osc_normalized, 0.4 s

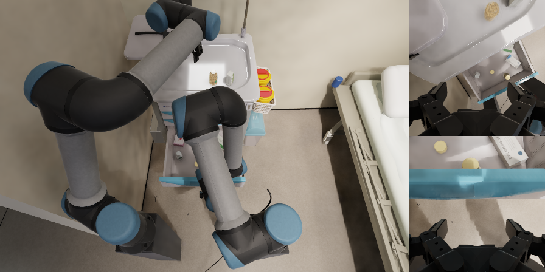R 236 -52 -276, 42 0 -91, 0 -100 0, 85. L 656 63 280, 0 0 -100, -50 -86 0, 85. Camera -123 -28 938, 51 2 -86, 0 -100 -2

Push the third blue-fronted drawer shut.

[0.130, 0.004, -0.005, 0.000, -0.047, 0.001, 0.38, 0.000, 0.000, 0.000, 0.000, 0.000, 0.000, -1.00]
